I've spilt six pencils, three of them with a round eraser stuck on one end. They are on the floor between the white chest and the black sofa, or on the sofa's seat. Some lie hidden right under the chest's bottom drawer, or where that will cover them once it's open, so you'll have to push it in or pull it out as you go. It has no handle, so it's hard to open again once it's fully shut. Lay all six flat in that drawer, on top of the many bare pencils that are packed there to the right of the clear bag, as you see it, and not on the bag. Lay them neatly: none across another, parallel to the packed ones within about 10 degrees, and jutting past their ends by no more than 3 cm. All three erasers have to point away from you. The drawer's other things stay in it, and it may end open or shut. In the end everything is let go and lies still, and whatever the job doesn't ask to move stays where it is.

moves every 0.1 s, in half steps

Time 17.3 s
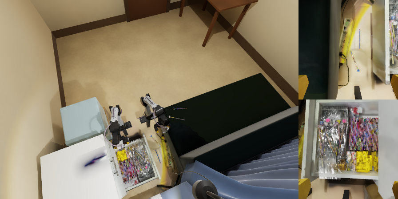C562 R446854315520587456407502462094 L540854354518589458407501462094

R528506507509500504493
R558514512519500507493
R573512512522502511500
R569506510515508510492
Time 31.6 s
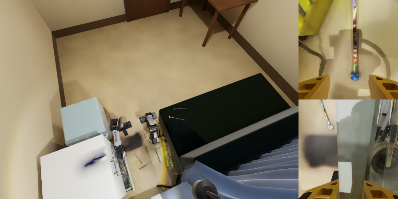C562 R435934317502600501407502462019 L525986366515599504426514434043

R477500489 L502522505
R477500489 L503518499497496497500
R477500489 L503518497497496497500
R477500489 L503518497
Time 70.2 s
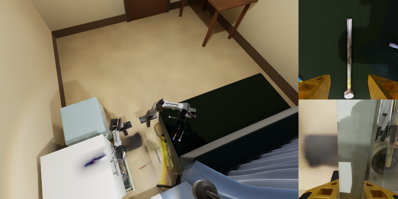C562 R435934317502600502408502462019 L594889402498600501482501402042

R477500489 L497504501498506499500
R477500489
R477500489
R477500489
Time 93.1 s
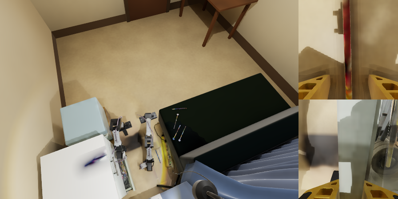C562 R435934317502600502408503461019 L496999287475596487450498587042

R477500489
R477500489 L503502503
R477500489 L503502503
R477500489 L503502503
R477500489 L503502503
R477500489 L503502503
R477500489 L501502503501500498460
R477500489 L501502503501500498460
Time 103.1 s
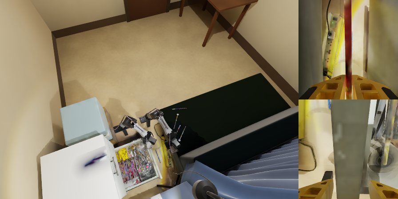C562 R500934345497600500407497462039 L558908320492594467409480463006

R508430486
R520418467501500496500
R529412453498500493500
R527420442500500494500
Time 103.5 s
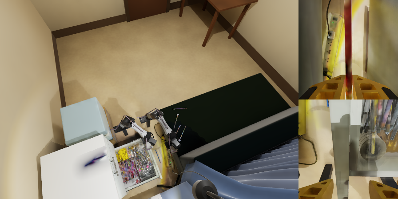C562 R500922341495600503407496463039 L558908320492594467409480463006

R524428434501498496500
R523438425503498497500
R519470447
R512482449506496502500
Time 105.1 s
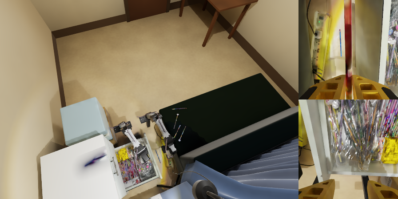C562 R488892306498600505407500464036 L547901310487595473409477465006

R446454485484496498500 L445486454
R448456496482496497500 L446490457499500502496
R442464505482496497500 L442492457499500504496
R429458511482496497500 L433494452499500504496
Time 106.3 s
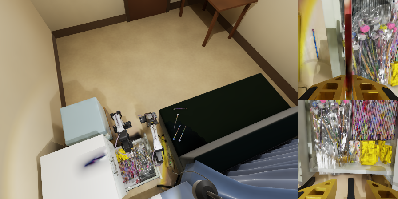C562 R457872313510596474407500464031 L517908295480595477409473469006

R457474526485496494500 L437498464495500502496
R463476528483494493500 L435498468495500502496
R463484535484494492500 L433500467493498502496
R449480547482496491500 L426504464492498503496
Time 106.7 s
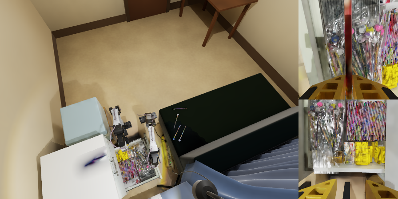C562 R448867319513592463406499465031 L507910290478594475409471470006

R468480532486494492500 L436504477
R472474532486492492500 L434514482
R471476534488492491500 L428518480499496504496
R463468545485494490500 L420524479
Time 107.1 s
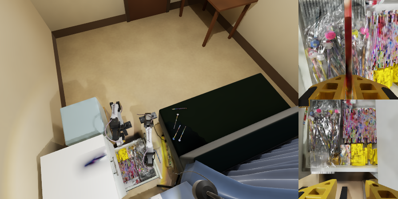C562 R440861325516587453406499466031 L497912286477593472409469472006

R480474535488492493500 L433520489499498502496
R493462523491490494500 L433524495
R496450516498490495500 L430528492499496502496
R491422512494492493500 L423532487
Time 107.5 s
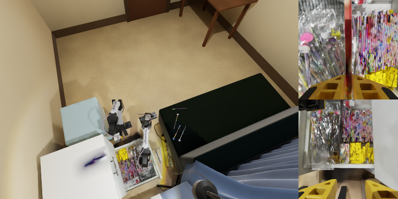C562 R436854332518584449406500465031 L486915284475592469410467472006

R498434499491492494500 L439528497
R507462492493492495500 L436528498502498501496
R510486491500492496500 L430528492497496501496
R507492492 L422532491497496503496
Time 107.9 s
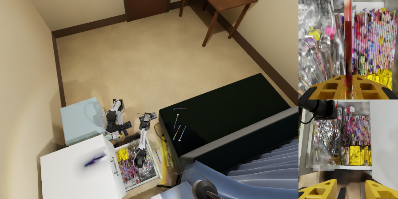C562 R436849333520582447407499463031 L475919282474591467410465473006

R506492491 L413544496
R506492491 L413548498501496503496
R504492495 L417546493
R501494496 L421542488497494501496
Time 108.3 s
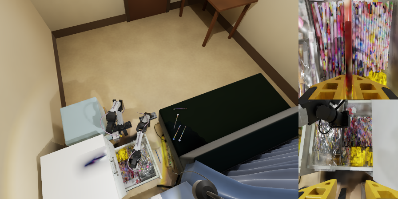C562 R436848332522582447408500462031 L462928281472590468411463473006

L422544484497494501496
L422538475493494502496
L424534470490494503496
L427534467490494503496
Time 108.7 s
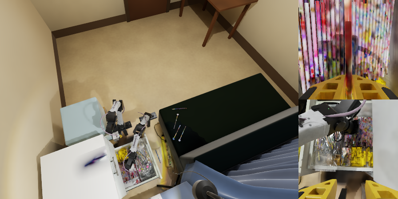C562 R437848331523582447408501462031 L450938280472590467412462473006

L433534467490494503496
L451520472493494502496
L461518478494494500496
L468512477493496502496
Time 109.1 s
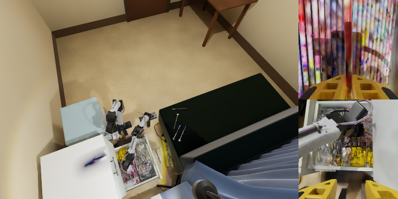C562 R436848331523582447408501462031 L445946278472590466412462471006

L470512477491498501496
L471512482493498502496
L472508484494498500496
L472502483494500500496
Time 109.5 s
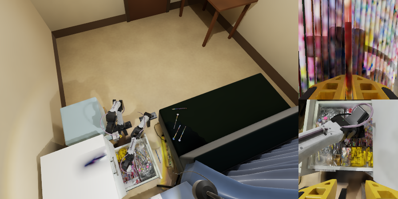C562 R436848331523582448408501462031 L443951277472590465413462470006

L472498483493500502496
L474496483493500502495
L474498483493500502496
L474498483493500502496
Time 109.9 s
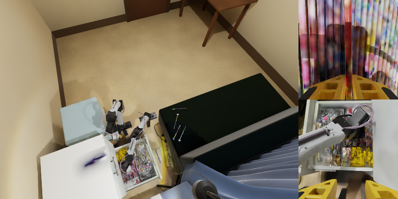C562 R436848331523582448408501462031 L442953276472589465413461470006

L474494485493500502496
L477490489494500500496
L478490489
L480490490
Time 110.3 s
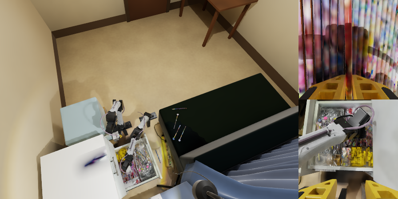C562 R436848331523582448408501462031 L441954275472589464413461470006

L480488490
L480488492
L483490493
L491492496
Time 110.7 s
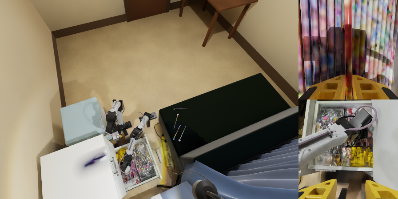C562 R436848331523582448408501462031 L439953275472588463413460471006

L499496497
L503498497
hold
hold
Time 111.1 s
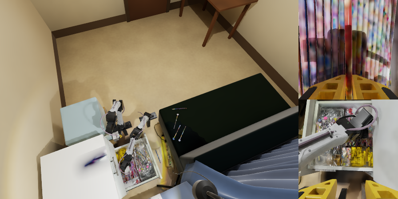C562 R436848331523582448408501462031 L438952274472588462413460472006

hold
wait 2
L501502503502500501514
L499502502500500500511
L499500502500500500507
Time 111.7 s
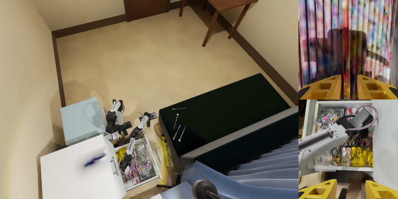C562 R436848331523582448408501462031 L439952274472588462413460472016

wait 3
L497482497497500501500
L496464490494500504500
L496442483490500504500
L496422477487500506500
L507398466482498508500
L518372454477494508500
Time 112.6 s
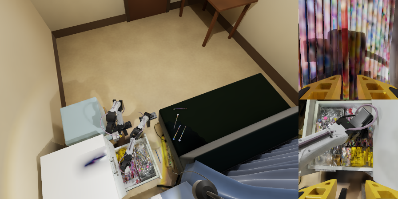C562 R436848331523582448408501462031 L439950273472588461413459472016

L552352460479498509500
L582346472484502507500
L595368493490508503500
L590396508493514502500
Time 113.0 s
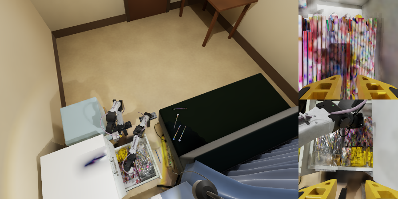C562 R436848331523582448408501462031 L451933269472585455415456471016

L577420522496520499500
L544442524498518499500
L544440524496520500500
L552434525496520500500
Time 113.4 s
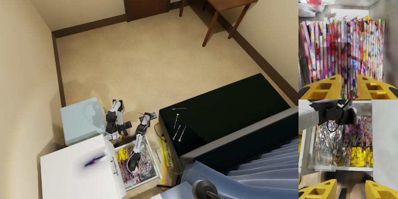C562 R436848331523582448408501462031 L461930272471587460413459475016

L570426530496522500500
L556428516491518501500
L555430518491518501500
L555434528494522500500
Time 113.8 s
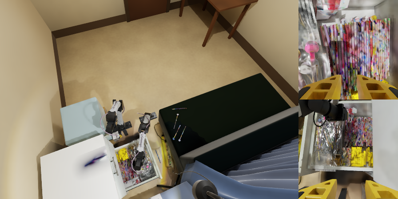C562 R436848331523582448408501462031 L471925274470587461411460478016

L565436537496524499500
L551438523493520502500
L554436521489520500506
L555436530492522499506
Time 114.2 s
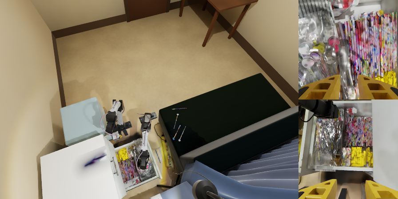C562 R436848331523582448408501462031 L482921279468589467409462483020

L565434537494524500500
L551438524491518501500
L551438523487518499500
L553436530490522498500
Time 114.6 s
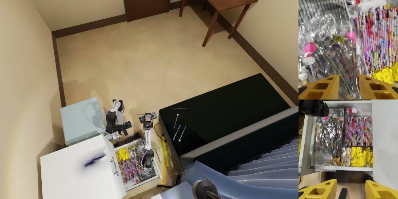C562 R436848331523582448408501462031 L492918283468590471408463488021

L562432538492524499500
L551438524487518499500
L552434516484520498507
L552428525486522499507
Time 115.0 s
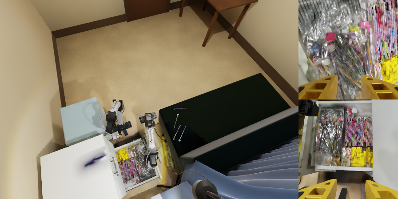C562 R436848331523582448408501462031 L502915289467591476407465493026

L563426531486524499500
L553426512481518499500
L553422512478518496500
L553420519480520496500
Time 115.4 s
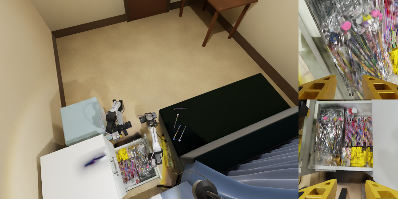C562 R436848331523582448408501462031 L512913295467592479406466498028

L562420527483522495500
L551426514480518496500
L552428516478520496506
L552428525481522494506
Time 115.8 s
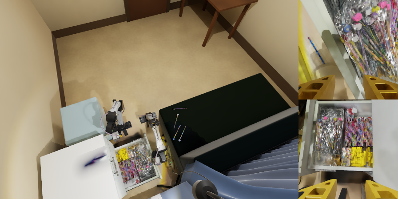C562 R436848331523582448408501462031 L521909299467593482406467503032

L565424532481522494500
L551430518479518494500
L550430520479518494500
L551430529481520494500
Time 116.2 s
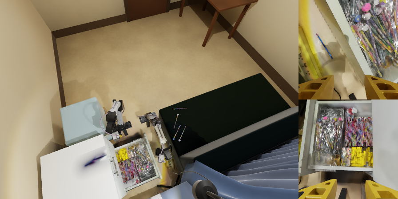C562 R436848331523582448408501462031 L531905304467593483406469509033

L565428537481520493500
L553434523480516492500
L551436524478518491507
L551438535480520490507
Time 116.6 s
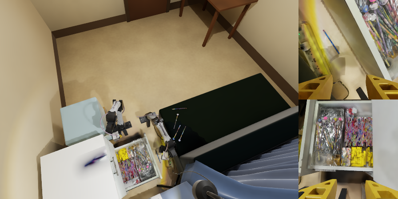C562 R436848331523582448408501462031 L540902310467593483406470515038

L562432544481520488500
L552436531481516488500
L549438533479516487500
L548440541481518488500
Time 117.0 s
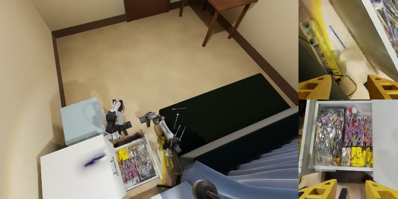C562 R436848331523582448408501462031 L549899316469593482406472521039

L558438553482518486500
L549442539482514486500
L547444540480516486500
L544444547480518486500
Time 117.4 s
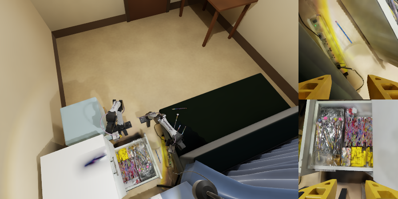C562 R436848331523582448408501462031 L558897323471594481406476526039

L551444561481518484500
L537450549482514486500
L530458555484516487500
L527466562487516490500
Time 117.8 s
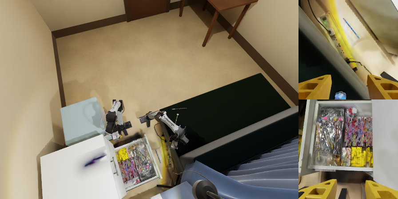C562 R436848331523582448408501462031 L565893330475594477406483530039

L535468574485516490500
L527468558487514490500
L522464558485516490500
L521464562484516492500
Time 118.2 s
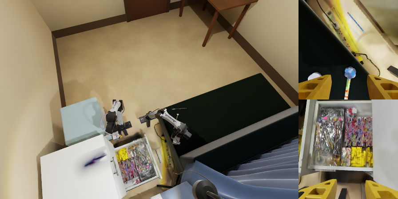C562 R436848331523582448408501462031 L573891340478594474407488534039

L527462573482518491500
L516464556483514493500
L512464552483516493500
L510464556483516495500
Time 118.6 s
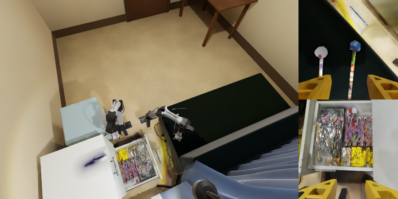C562 R436848331522582448408501462031 L579890352479594472408491538039

L514460562481516494500
L516460552481514493500
L511468537480514490500
L508476523480514490500
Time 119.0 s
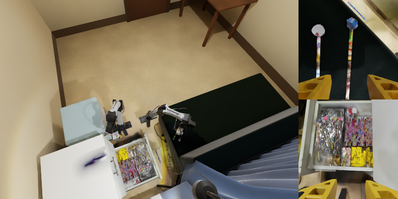C562 R436848331522582448408501462031 L583889361478593470410492542039

L505482521481512493500
L498486521484510496500
L496488516486508497500
L495488513486508497500
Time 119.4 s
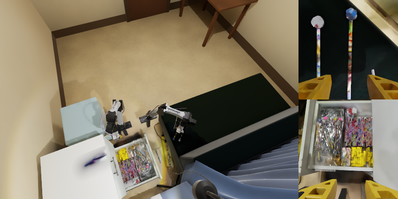C562 R436848331522582448408501462031 L585890365478592468411494545039

L496488511486506497500
L497490512488506497500
L498490510489506496500
L497490507489506496500
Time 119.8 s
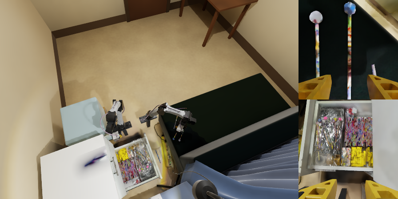C562 R436848331522582448408501462031 L585890367478592467412495547039

L494490504490504498500
L493488502490502498500
L492486499490502498500
L493486497490502498500
L493486497490502498500
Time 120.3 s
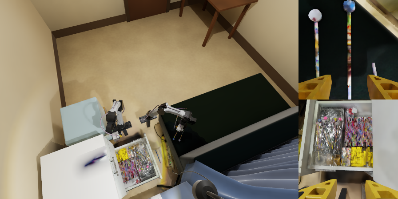C562 R436848331522582448408501462031 L586891368477592467412495547039

L493486497490502498500
L493486497493502497500
L494484498493500497500
L496486499
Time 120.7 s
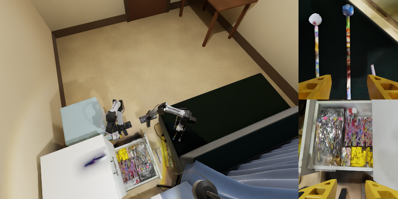C562 R436848331522582448408501462031 L585889368478591464412497548039

L498492499
hold
hold
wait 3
L494518489
